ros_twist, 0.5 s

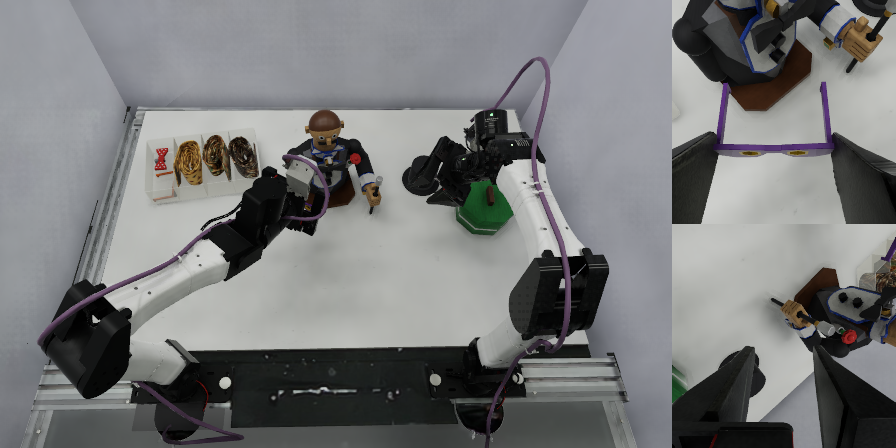R 355 -200 200, 42 44 -80, 29 77 57, 53. L 339 59 186, 82 -44 -37, -49 -87 -3, 81. Camera -170 17 962, 50 -3 -87, -2 -100 3

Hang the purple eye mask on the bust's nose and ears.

right_twist: {linear: {x: 0.000, y: 0.000, z: 0.000}, angular: {x: 0.00, y: 0.00, z: 0.00}}
right_gripper: {position: 0.053}
left_twist: {linear: {x: 0.059, y: -0.109, z: 0.100}, angular: {x: -0.02, y: -0.09, z: 0.75}}
left_gripper: {position: 0.041}
